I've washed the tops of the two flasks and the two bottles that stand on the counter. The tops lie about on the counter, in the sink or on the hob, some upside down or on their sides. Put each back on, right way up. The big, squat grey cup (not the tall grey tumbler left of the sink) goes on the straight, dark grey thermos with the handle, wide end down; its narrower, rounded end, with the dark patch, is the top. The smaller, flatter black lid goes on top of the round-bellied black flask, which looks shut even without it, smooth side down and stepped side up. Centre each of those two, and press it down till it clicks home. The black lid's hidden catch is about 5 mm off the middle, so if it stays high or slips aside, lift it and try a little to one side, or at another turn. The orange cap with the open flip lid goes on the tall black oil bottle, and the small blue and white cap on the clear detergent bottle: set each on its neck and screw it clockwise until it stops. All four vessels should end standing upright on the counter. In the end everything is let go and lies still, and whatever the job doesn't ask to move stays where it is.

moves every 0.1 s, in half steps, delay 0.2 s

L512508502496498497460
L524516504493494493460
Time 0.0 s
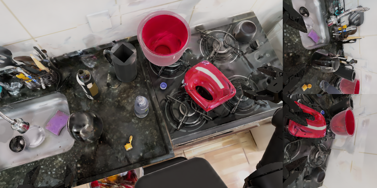C573 R598718339449558563578499563095e596710229 L421723257499560580600497503095e467682136

L546524515490492486460
L559532519487492483467e467520514
L553524520490494486484e464512509
L553526512488498486492
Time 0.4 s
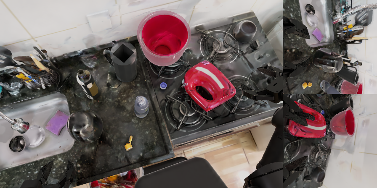C573 R598718339449558563578499563095e596710229 L426728257499565576599490510057e467685138

L561530513487498481500
L561526522489498482500
L563524524489498482500e494560562
L567524525489500482500e496562575
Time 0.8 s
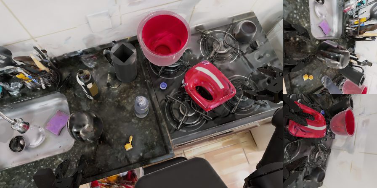C573 R598718339449558563578499563095e596710229 L437735259504573569597480515045e462692144

L557526521487502483500
L565520524485506481500
L560526517479508482500e415520551
L556526515481508484500e410504536
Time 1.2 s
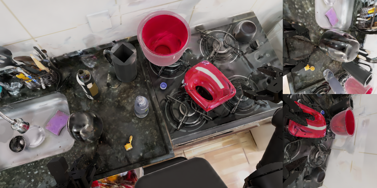C573 R598718339449558563578499563095e596710229 L451740263514577562594469517045e459702156

L564526516472510487500e376488542
L571528511465512489500
L565524512463512493500
L558516515464510497500e391480604
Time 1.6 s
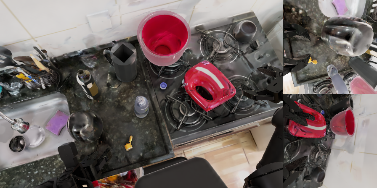C573 R598718339449558563578499563095e596710229 L462744266524584548591463519045e440702165

L546510517465508504500e408478613
L536506513464506506500
L532502516466502508500
L529502520466498508500e425440628
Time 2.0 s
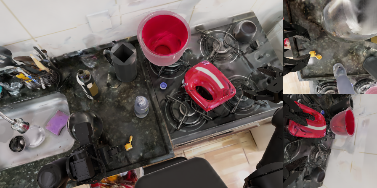C573 R598718339449558563578499563095e596710229 L473747268527594523591468525045e420698185

L515502515465498512500e430424633
L509502518467498512500
L501500514482498509500
L501500514484496509500e487458569
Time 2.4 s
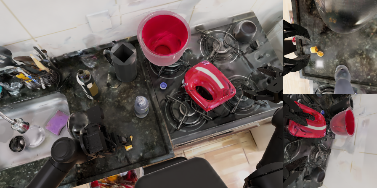C573 R598718339449558563578499563095e596710229 L479748270523597498591479534045e410689209

L509500506478494508500e492454576
L503498515482496509500
L504498513484496507500
L504500509482496507500e506466556
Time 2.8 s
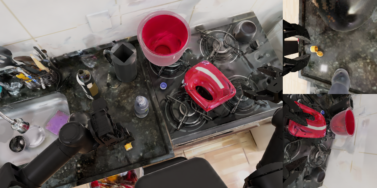C573 R598718339449558563578499563095e596710229 L481748272519597484591489540045e408681224

L504500509482496507500
L502500511489496506500
L503500507489496504500
L503500505489496504500e506474534
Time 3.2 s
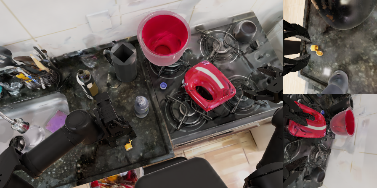C573 R598718339449558563578499563095e596710229 L482747273515595473590498544045e410676235

L499500506493498503500e504480523
L497500504
hold
hold
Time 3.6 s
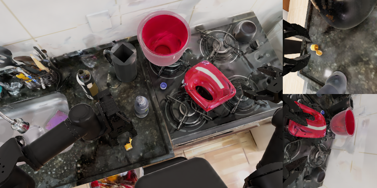C573 R598718339449558563578499563095e596710229 L482747274514594468589502546045e411673239

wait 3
L501508496
L503516494500500498500
L505532487503500496500
L505540483e494494497
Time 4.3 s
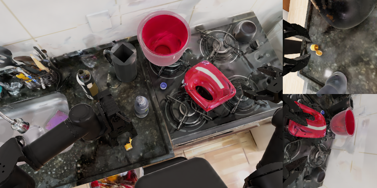C573 R598718339449558563578499563095e596710229 L483748274515594468589501545045e411673239

L501530482e493488503
L498522489500502500500
L501522492
L502524490
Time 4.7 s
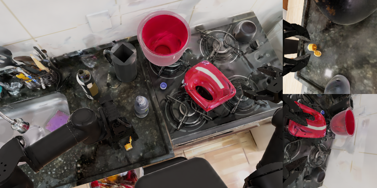C573 R598718339449558563578499563095e596710229 L484754271516594469589499545045e410673239

L501516492
L503512494
L501514496e499490506
L501514494e499488506
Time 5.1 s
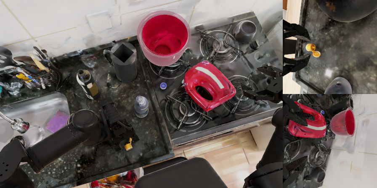C573 R598718339449558563578499563095e596710229 L485757270517594469589499545045e411674238

L498510498
L500508498
L500510498
L501512496
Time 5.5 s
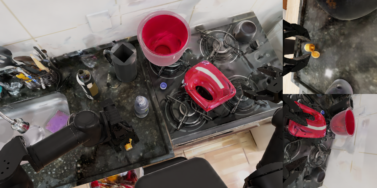C573 R598718339449558563578499563095e596710229 L485760269517594469589499545045e411673239

L503510496
L501504496
hold
hold
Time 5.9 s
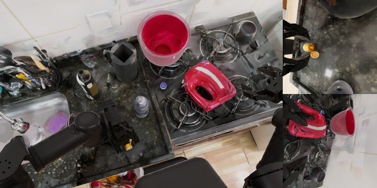C573 R598718339449558563578499563095e596710229 L485761269517594469589499545045e411673239

hold
L500502500500500500460
L500502500500498498460
L500502500500498498464
L498500500500500500474
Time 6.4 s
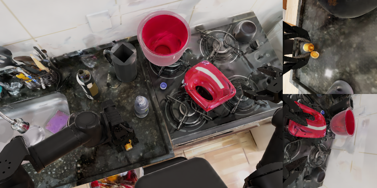C573 R598718339449558563578499563095e596710229 L485761269517594469589499545032e411673239

L498500500500500500474
L500500500500500500474
L500486500
L500472500
L503458507511504498490
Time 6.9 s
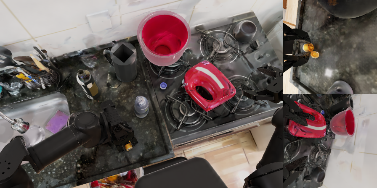C573 R598718339449558563578499563095e596710229 L485761268517594469589499545027e410673239

L504454513519508497490
L504464513527512495490
L505478515534514494490
L506486511534516494490
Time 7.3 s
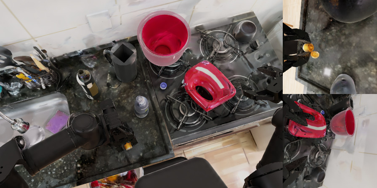C573 R598718339449558563578499563095e596710229 L485755269517596477591494542027e408670237

L506488509533516496490
L505492507533516496490
L507494503531516496490
L508496501531516496490
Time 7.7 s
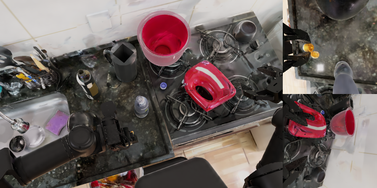C573 R598718339449558563578499563095e596710229 L486752274518598500594483528027e403668231

L508496501531518496490
L506498499531518498490
L506500501531516498490
L506500499531516498490
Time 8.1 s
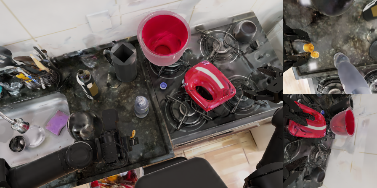C573 R598718339449558563578499563095e596710229 L487751276522595522596476511027e400667224

L504502499531516498490
L505502497531516498490
L503504494529516497490
L503504493529518499490
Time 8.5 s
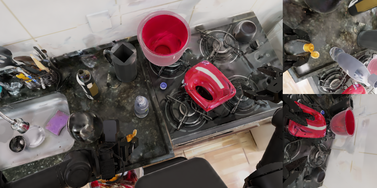C573 R598718339449558563578499563095e596710229 L487750279526587543596474493027e397667216

L501506494531516500490
L503506493531516498490
L500510490529516499490
L494512491529516499490
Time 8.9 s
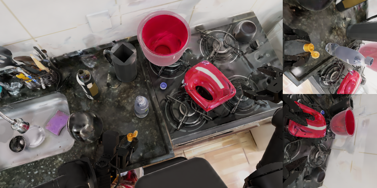C573 R598718339449558563578499563095e596710229 L488749280535571561594478472027e395667206

L494512491529516499490
L490516488528516501490
L492514490529516499490
L488516488529516499490e507514473
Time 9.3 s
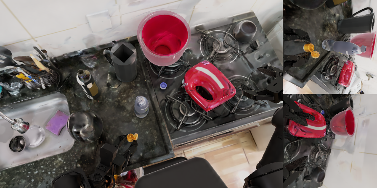C573 R598718339449558563578499563095e596710229 L488749280543555571589487456027e395668200

L486516487528516501490e508518477
L486520489524512501490
L489522494520510500490
L496528497510506500490
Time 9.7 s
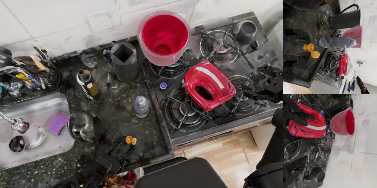C573 R598718339449558563578499563095e596710229 L486751278552539576583497445027e397671196

L498530498
L502520498
L502516498
L502516498
